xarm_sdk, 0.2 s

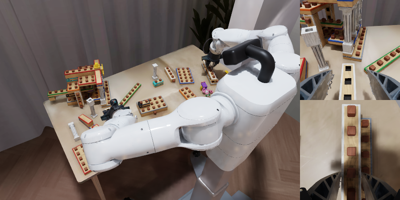R 503 -468 59, 22 -12 -97, -49 -87 0, 31. L 515 260 97, 86 -12 -50, -14 -99 0, 55. Camera -238 542 957, 57 -40 -71, -58 -82 0
right.set_servo_cartesian([503.0, -467.9, 59.4, -180.0, -14.9, -29.2])
right.set_gripper_position(298)
left.set_servo_cartesian([515.3, 260.4, 96.5, 180.0, -59.9, -7.8])
left.set_gripper_position(534)

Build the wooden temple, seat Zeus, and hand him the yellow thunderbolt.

right.set_servo_cartesian([498.4, -464.4, 52.8, -180.0, -14.8, -29.1])
right.set_gripper_position(0)
left.set_servo_cartesian([515.1, 260.4, 96.8, 179.9, -59.9, -7.7])
left.set_gripper_position(537)
